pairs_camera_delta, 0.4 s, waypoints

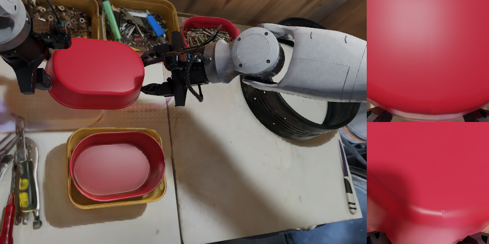R -86 -99 663, -89 7 45, -5 -100 6, 44. L -256 -98 585, -4 22 98, 13 97 -21, 48. Camera 720, 41 -30 -86

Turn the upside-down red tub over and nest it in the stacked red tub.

R: position x=+73 y=-3 z=-63 rotation rx=+30.4 ry=-8.4 rz=+11.9 grip=-1 | L: position x=+89 y=-8 z=-54 rotation rx=+28.5 ry=+10.5 rz=+16.3 grip=-1
